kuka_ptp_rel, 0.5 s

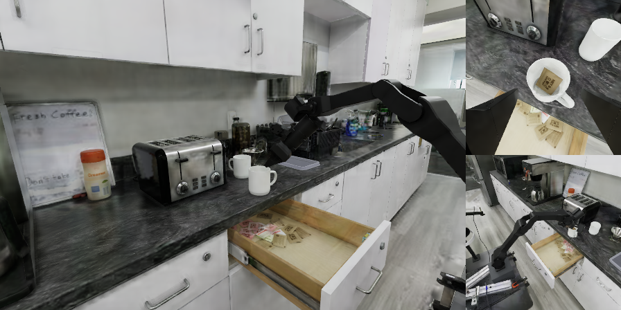R joints -12 133 121 -42 -26 -31, 586 -44 122, 61 32 -73, 47 -88 0, 85. Camera 74 520 325, 77 -60 -23, -62 -79 -3

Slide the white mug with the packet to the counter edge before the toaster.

PTP_REL {A1 1.61, A2 7.07, A3 4.56, A4 3.13, A5 -0.07, A6 0.70}
GRIP(86.0)
